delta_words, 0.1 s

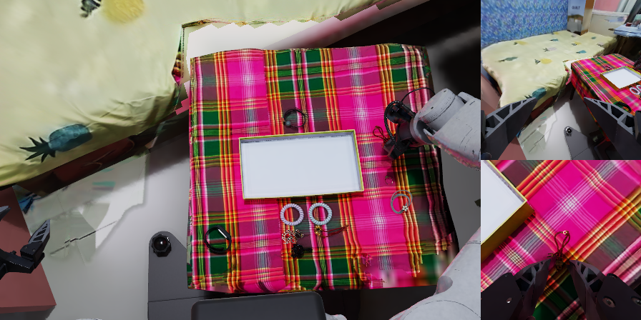R 378 1148 368, -15 98 14, 65 -1 76, 33. L -401 908 140, 27 57 78, 95 -3 -31, 79. Camera 1169, 0 96 27, 100 0 0

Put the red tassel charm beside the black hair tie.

R left 1 down 3 tipaway 0 open 1
